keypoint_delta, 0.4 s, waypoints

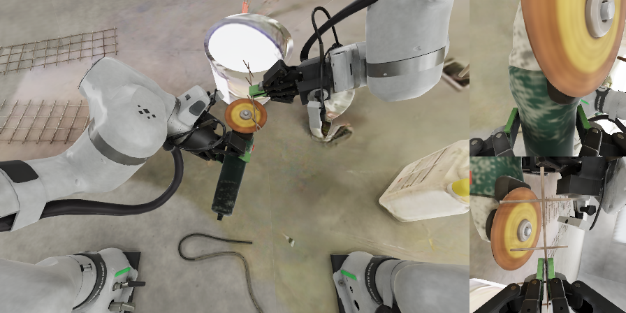R 51 399 351, -91 41 5, -42 -91 -3, 3. L 6 493 209, 67 73 -12, 71 -68 -16, 67. Camera 721, 0 91 40, 100 0 0

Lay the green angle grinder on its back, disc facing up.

R503500537500497500504505501 L500507496469530502527474490
